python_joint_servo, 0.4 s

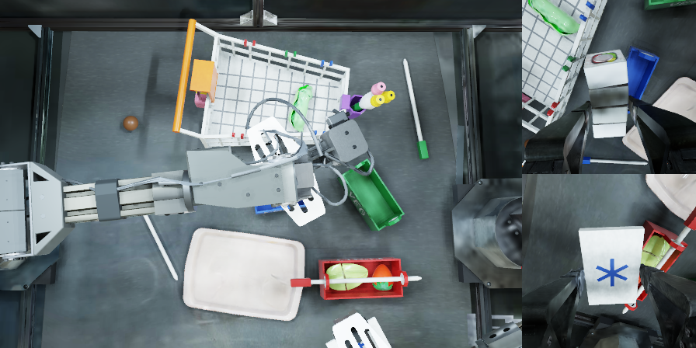R joints 29 2 14 0 73 4, -178 -160 151, 0 0 -100, 89 46 0, 52. L joints 7 31 -32 12 85 -23, 102 -41 177, 21 -8 -97, -86 -49 -15, 36. Camera 0 1 862, 14 -1 -99, 0 -100 1
right.servo_j([0.513, 0.042, 0.240, -0.004, 1.270, 0.064])
right.gripper.move(0.052)
left.servo_j([0.123, 0.535, -0.555, 0.205, 1.476, -0.407])
left.gripper.move(0.036)

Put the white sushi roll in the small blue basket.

right.gripper.move(0.039)
left.servo_j([0.026, 0.486, -0.392, 0.271, 1.341, -0.274])
left.gripper.move(0.029)
